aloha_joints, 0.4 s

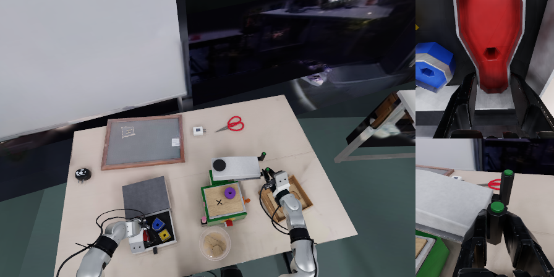R joints -56 -65 64 33 85 -5 21, 449 -232 164, 89 38 -25, 39 -92 0, 18. L joints -51 86 -65 -2 48 -45 -40, 256 261 33, 24 4 -97, -20 98 -1, 34. Camera 73 -4 1067, 50 1 -87, 3 -100 1
[-0.887, 1.506, -1.139, -0.033, 0.835, -0.783, -0.706, 0.41, -0.980, -1.128, 1.118, 0.568, 1.485, -0.080, 0.360, 0.22]

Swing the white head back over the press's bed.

[-0.887, 1.505, -1.142, -0.033, 0.836, -0.779, -0.706, 0.26, -0.980, -1.127, 1.118, 0.568, 1.485, -0.080, 0.361, 0.15]
